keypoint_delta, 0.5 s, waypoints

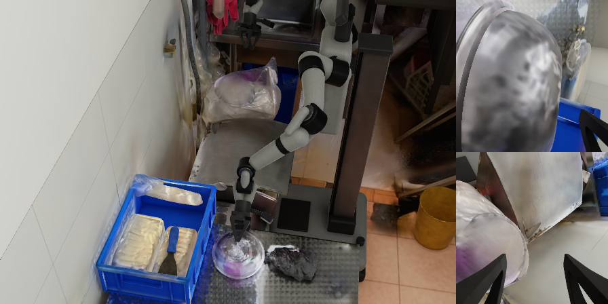R 88 1320 2056, -4 75 -66, -49 -59 -64, 53. L 36 1550 1205, -13 49 -86, -7 -87 -49, 87. Base. Camera 1627, 0 69 73, 100 0 0

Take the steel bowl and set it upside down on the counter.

R500500500502503503498497497 L500508505501549507506530548 B500500500
